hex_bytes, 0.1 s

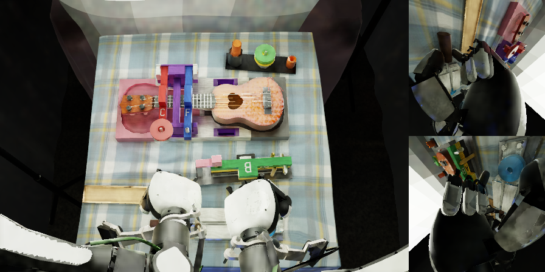R 93 818 131, 0 100 1, 18 1 -98, 59, tips 40 117 72, 44 35 86, 26 79 3, 39 82 -12, 57 74 -22. L -90 842 130, 3 98 -21, 4 21 98, 16, tips 24 -93 79, 24 -53 84, 19 -76 14, 35 -76 4, 52 -75 -7. Camera 869, -3 94 34, 100 3 0

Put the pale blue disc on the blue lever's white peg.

7FC7F684D8087FF8014E68008008008008008008008008008008008008008008008057FE8028068017EDFFF800800800800800800800800800800800800800800800
